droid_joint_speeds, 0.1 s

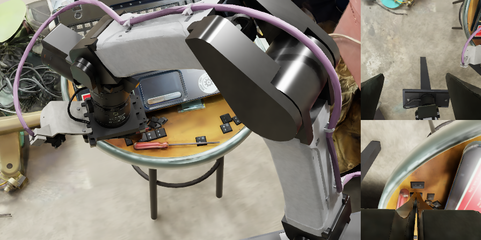R joints 44 113 73 -47 -5 -51, 255 -4 16, -2 9 -100, 100 9 -1, 0. L joints 12 86 110 -87 5 9, 277 280 317, 47 2 -88, 3 -100 0, 87. Camera -120 4 713, 48 -12 -87, -23 -97 0

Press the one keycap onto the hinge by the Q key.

[-0.12, -0.16, -0.22, 0.08, -0.01, -0.12, 1.00, 0.00, 0.00, 0.00, 0.00, 0.00, 0.00, 0.00]
